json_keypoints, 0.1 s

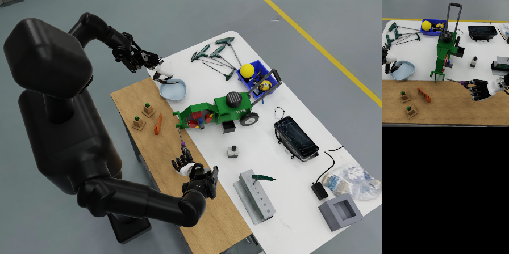R 340 -58 122, 42 91 -3, -17 4 -98, 14, tips -40 131 183, -44 169 202, -47 126 145, -65 132 133, -87 137 128. L 434 340 81, -20 3 -98, 97 -12 -20, 15, tips 36 112 196, 39 163 208, 41 119 149, 61 124 139, 84 127 136. Camera 92 -569 1270, 24 44 -86, 87 -49 0
{"right": {"points": [289.0, -166.4, 126.1, 342.4, -58.4, 138.9, 336.7, -56.9, 105.7], "thumb": [-40.2, 131.0, 183.1], "index": [-44.4, 169.2, 202.1], "middle": [-46.5, 125.7, 145.0], "ring": [-65.0, 131.6, 132.8], "little": [-87.4, 136.8, 128.4]}, "left": {"points": [457.5, 336.5, 199.1, 451.1, 338.1, 77.9, 416.8, 342.3, 85.0], "thumb": [36.2, 111.6, 196.1], "index": [38.8, 163.4, 207.6], "middle": [41.2, 119.0, 149.1], "ring": [61.3, 123.9, 139.2], "little": [84.2, 126.7, 136.2]}}

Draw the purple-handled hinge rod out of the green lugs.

{"right": {"points": [289.1, -166.4, 126.2, 341.2, -58.1, 132.2, 337.9, -57.2, 112.5], "index": [-44.4, 169.0, 202.1]}, "left": {"points": [458.6, 325.3, 187.3, 447.5, 335.4, 67.8, 428.1, 338.6, 71.6], "thumb": [36.2, 111.5, 196.1]}}
